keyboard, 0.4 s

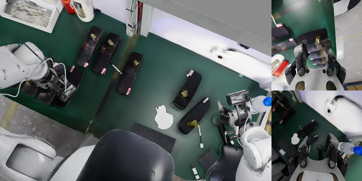R 336 998 126, -22 64 74, 96 3 26, 58. L -310 1062 186, 15 97 -19, -67 -4 -74, 57. Camera 1227, 0 99 16, 100 0 0

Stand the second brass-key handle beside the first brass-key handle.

R> a31 f16 w5 k8 q8 l3 x1 L> a15 r30 w23 l1
